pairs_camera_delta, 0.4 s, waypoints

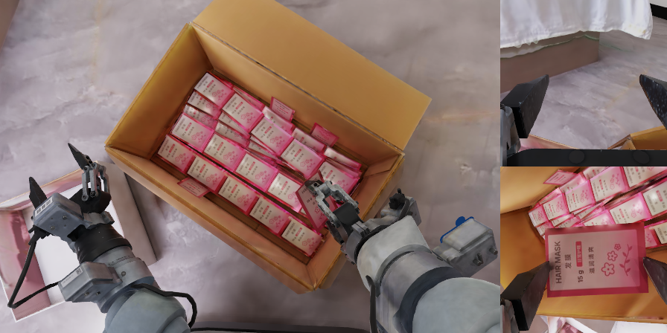R 106 58 576, -29 -29 91, 46 79 39, 81. L -306 -4 571, -61 -70 37, 75 -66 -1, 78. Camera 871, -8 -10 -99

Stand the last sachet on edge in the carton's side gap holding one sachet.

R: position x=-89 y=+22 z=+7 rotation rx=-7.8 ry=-9.0 rz=-24.8 grip=-4 | L: position x=+0 y=+0 z=+0 rotation rx=+0.0 ry=+0.0 rz=+0.1 grip=+1
